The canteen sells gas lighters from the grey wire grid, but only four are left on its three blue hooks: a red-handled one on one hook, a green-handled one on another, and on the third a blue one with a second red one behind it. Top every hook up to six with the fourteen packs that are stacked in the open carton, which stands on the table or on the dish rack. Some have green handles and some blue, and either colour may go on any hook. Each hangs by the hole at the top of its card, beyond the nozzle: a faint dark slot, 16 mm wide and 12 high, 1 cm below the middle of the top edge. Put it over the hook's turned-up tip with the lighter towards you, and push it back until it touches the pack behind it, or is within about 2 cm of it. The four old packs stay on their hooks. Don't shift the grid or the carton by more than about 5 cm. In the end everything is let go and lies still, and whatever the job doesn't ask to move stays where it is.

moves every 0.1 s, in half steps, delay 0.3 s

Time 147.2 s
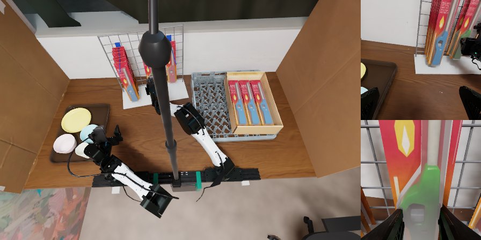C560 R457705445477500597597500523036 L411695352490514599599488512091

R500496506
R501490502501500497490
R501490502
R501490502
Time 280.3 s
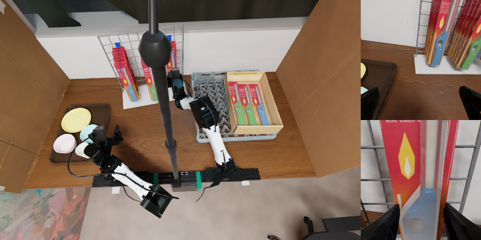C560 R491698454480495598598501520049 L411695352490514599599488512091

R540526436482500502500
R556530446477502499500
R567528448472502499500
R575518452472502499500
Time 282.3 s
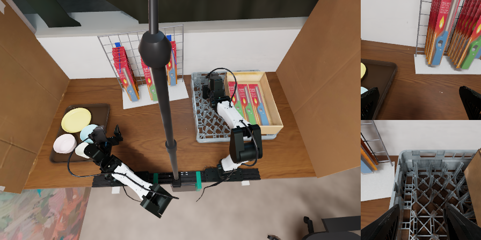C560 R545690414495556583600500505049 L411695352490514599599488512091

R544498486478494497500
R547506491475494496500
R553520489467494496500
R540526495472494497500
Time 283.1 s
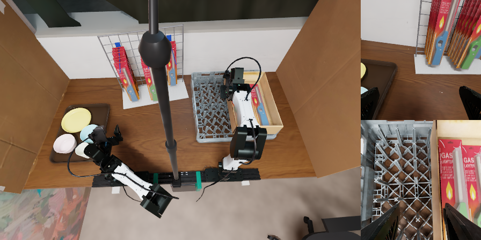C560 R568689404503580560600496501049 L411695352490514599599488512091

R550524498465496501500
R540526506471496501500
R539528508473496501500
R535528503473496501500
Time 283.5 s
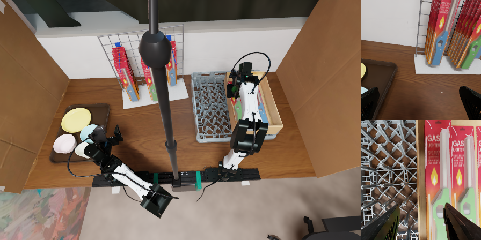C560 R577689400505589545600495499049 L411695352490514599599488512091

R539528504472498499500
R529528505478498499500
R525528506479498501500
R522528503480498503500
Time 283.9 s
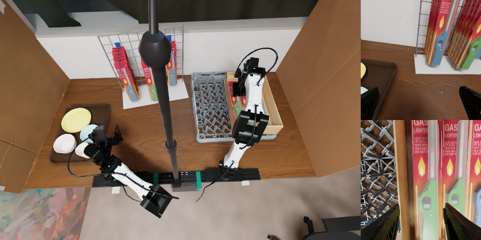C560 R584690399505595530600495498049 L411695352490514599599488512091

R525530504480498503500
R522532503480498503500
R516530505482498504500
R515530501480500504500
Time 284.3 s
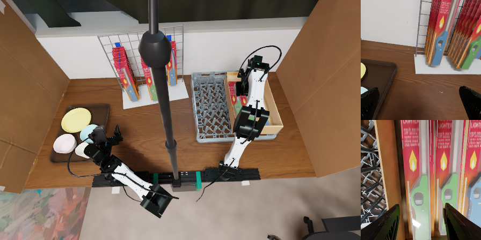C560 R588691398505598521600496498049 L411695352490514599599488512091

R515530499479500507500
R515530499481500506500
R509530503487498504500
R504528505491498503500
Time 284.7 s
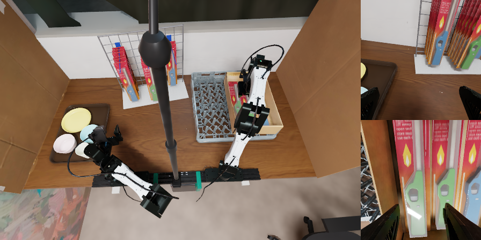C560 R591692397503599513600497497049 L411695352490514599599488512091

R502526506492496503500
R499526504492496503500
R501526504491498503500
R499528503491498503500
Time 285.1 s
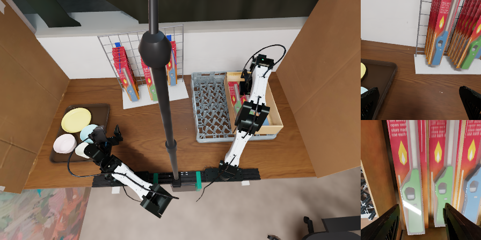C560 R593692397503599510600498496049 L411695352490514599599488512091

R499524504492498503500
R498514501
R498506501
hold
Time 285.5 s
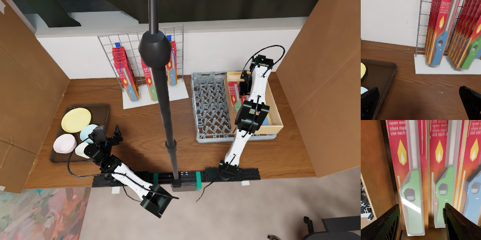C560 R593694398502600507600499496049 L411695352490514599599488512091

hold
hold
hold
hold
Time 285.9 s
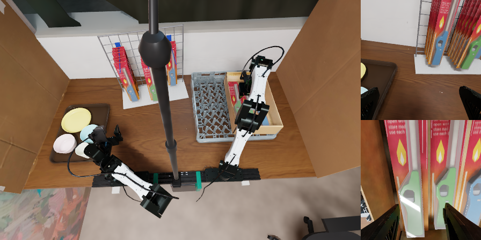C560 R593696398501600506600499497049 L411695352490514599599488512091

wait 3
R492528496492498503500
R484558495483496506500
R480570490477494508500
R477560489485494505500
R476534485496494501500
R483526487
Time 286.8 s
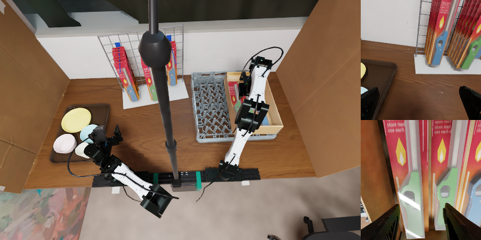C560 R593699398500600503600500497049 L411695352490514599599488512091

R488518489
R491504492506498498500
R491494490
R490490489
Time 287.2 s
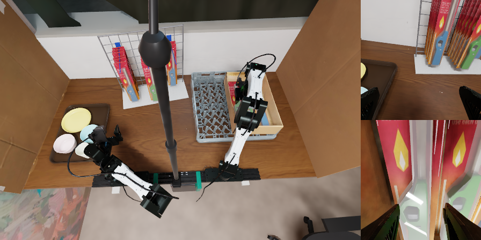C560 R591708397498600497600502499049 L411695352490514599599488512091

R490490489
R490490489
R491490490
R492492494
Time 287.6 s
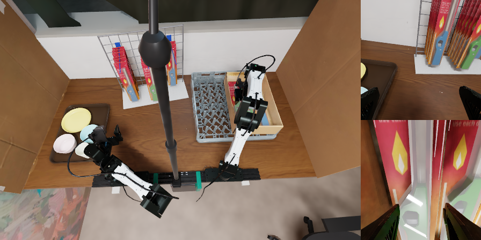C560 R591709397499600498600501499049 L411695352490514599599488512091

R495492497
R497506497
R499520496
R499528496
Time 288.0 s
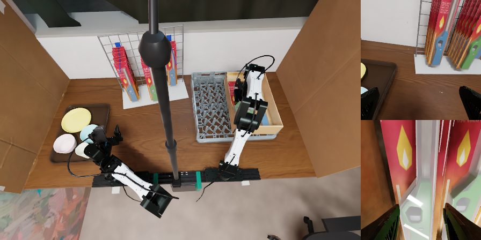C560 R589708396499600499600501500049 L411695352490514599599488512091

R499530498
R500520500
R500512500
R500506500500500500493
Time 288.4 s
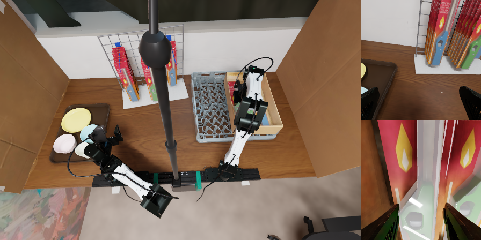C560 R589712396499600500600501500049 L411695352490514599599488512091

R500504500500500500493
hold
hold
hold
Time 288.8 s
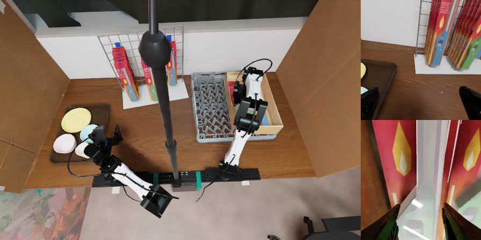C560 R589713396499600500600501500045 L411695352490514599599488512091

hold
R500500500500500500460
R500500500500500500460
R500500500500500500465
R500502500500500500465
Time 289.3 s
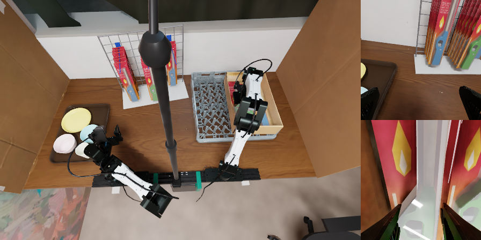C560 R589714396499600500600501500040 L411695352490514599599488512091

R500500500500500500465
R502492506496500501490
R503482509492500503490
R505454515
R507442521
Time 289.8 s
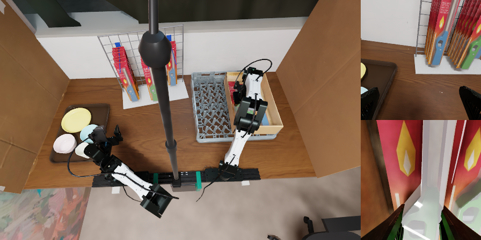C560 R589713396499600499600501500036 L411695352490514599599488512091

R504422513509500497490
R503406509521500493490
R504414505523502494490
R501414504525502494490
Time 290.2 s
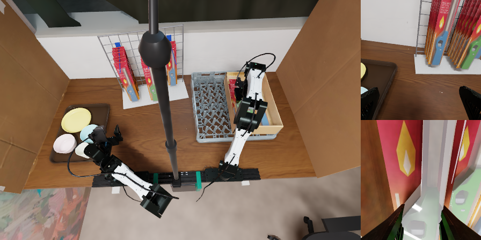C560 R589704396498600497600502500036 L411695352490514599599488512091

R484420508527506498490
R463430508528510501490
R441436511531510498490
R426442512535510497490
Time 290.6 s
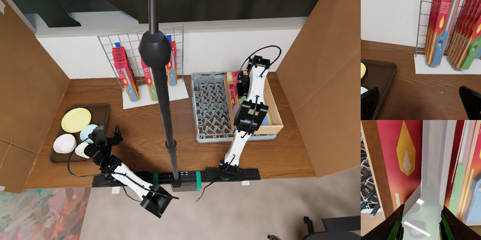C560 R589693396501600507600499500036 L411695352490514599599488512091

R429456507527512498490
R430470506525512498490
R434478511527512498490
R439484508525512498490
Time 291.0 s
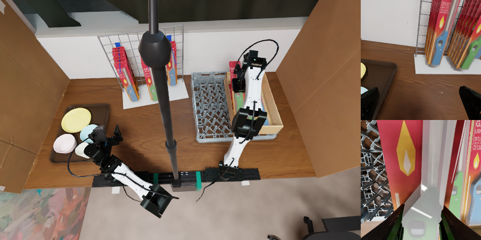C560 R579682398504597525600496500036 L411695352490514599599488512091

R437486506530512496490
R434490509535512497490
R451496504525512498490
R453500505527512498490
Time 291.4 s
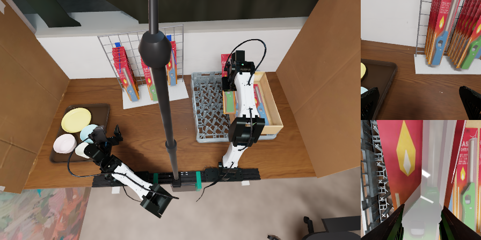C560 R566678401506591542600494499036 L411695352490514599599488512091

R449502511535514497490
R457504504525512498490
R458504499525514498490
R453502509535516497490
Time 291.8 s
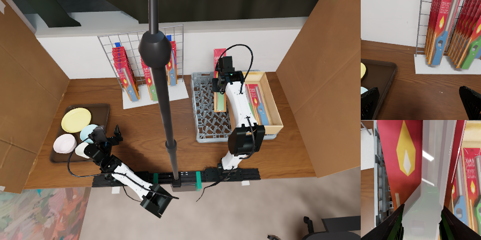C560 R554677404507580559600492498036 L411695352490514599599488512091

R460504505527514498490
R458506499527514498490
R453502505534516499490
R458502499529514499490
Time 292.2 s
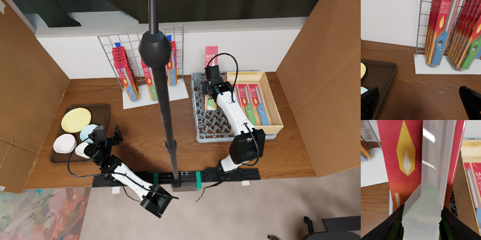C560 R543677405508568573600492497036 L411695352490514599599488512091

R461516498523514499490
R461524502525514498490
R449532504524510496490
R443538500523506494490
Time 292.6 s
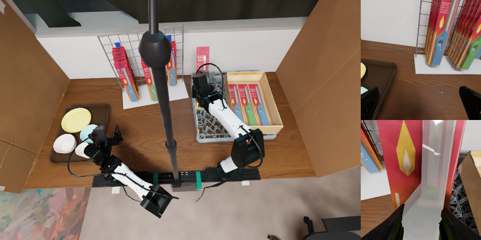C560 R532678405509554583600492495036 L411695352490514599599488512091

R441542501523504494490
R458542499516504492490
R462550500516500491490
R458552501520496491490
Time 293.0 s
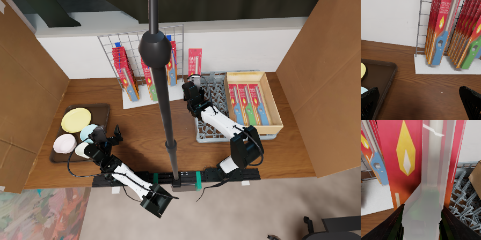C560 R520680405507538592600496494036 L411695352490514599599488512091

R448568502518486490490
R444582504513480487490
R459586516513478487490
R468584523511478488490
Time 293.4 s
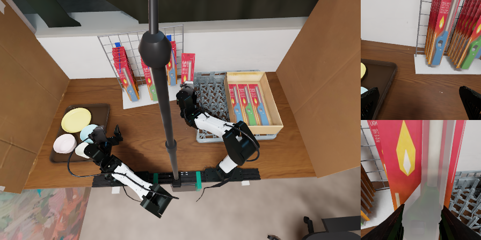C560 R511683405502521598600501498036 L411695352490514599599488512091

R480572521504482486490
R480562521502482487490
R481546525506482494490
R478544524504482494490
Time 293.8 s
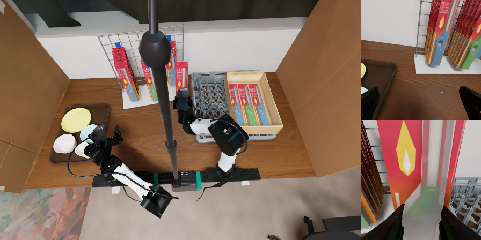C560 R504692406493509599600500507036 L411695352490514599599488512091

R482550521500484494490
R483542518501486496490
R489536516501488496490
R490522514504490501490
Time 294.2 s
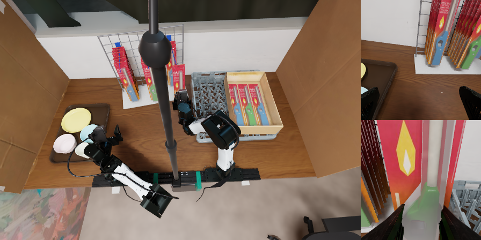C560 R501696409485503599599498515036 L411695352490514599599488512091

R491508511511490507490
R493512511508494504490
R497526509
R499530511494498496490
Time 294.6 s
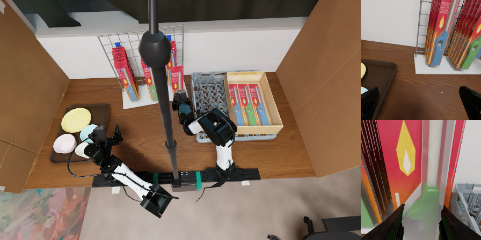C560 R499696410480498598598500520036 L411695352490514599599488512091

R501524510496498495490
R501522510
R501522510
R501520508
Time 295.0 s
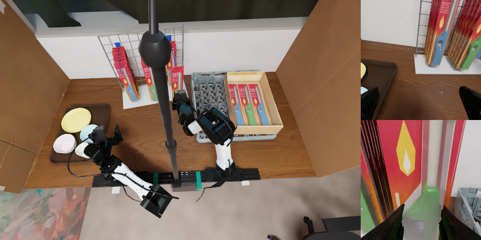C560 R498695410478494597598501522036 L411695352490514599599488512091

R499510504
hold
R499496503
R499496503
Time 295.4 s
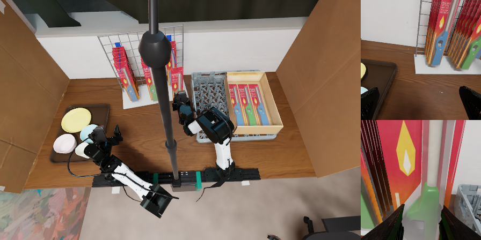C560 R499698411478497597597499522036 L411695352490514599599488512091

R499496503
R499496503
R499496503
R499496503
R499496503
R499496503
R501496502
R499496503
R501496502
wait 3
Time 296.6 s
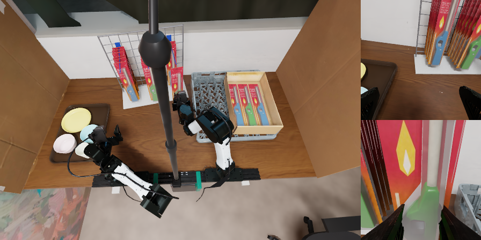C560 R499699411477497597597499523036 L411695352490514599599488512091

hold
R497496511
R496496518
R495498523501498502490
R494504519
R495508516
R495506516498498501490
